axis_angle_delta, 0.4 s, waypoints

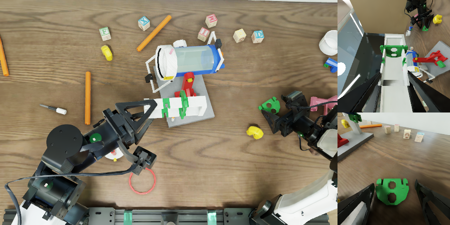R 345 -338 20, 73 48 -48, 56 -83 2, 82. L 229 50 299, 59 -80 -8, -9 3 -100, 50. Camera 40 33 856, 32 -3 -95, 0 -100 4

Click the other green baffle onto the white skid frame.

right position: -0.4 0.4 -0.6; rotation: -0.10 0.93 -0.36 1.0; gripper: 8.2
left position: 0.1 0.1 0.0; rotation: 0.39 0.84 0.37 0.5; gripper: 0.8
